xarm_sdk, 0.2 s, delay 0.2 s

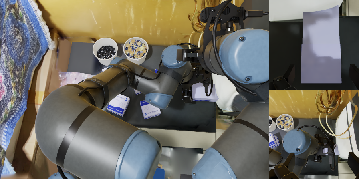R 371 -143 442, 46 0 -89, 4 -100 2, 88. L 412 -179 52, 0 -34 -94, -100 -1 0, 87. Camera 69 -3 1028, 32 5 -95, 8 -100 -3
right.set_servo_cartesian([371.2, -143.4, 441.8, 178.6, -27.1, 3.2])
right.set_gripper_position(850)
left.set_servo_cartesian([412.3, -179.2, 52.4, 179.7, -19.7, -89.4])
left.set_gripper_position(846)

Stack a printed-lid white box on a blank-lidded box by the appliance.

left.set_servo_cartesian([412.1, -175.3, 87.5, 179.7, -20.0, -73.6])
left.set_gripper_position(848)
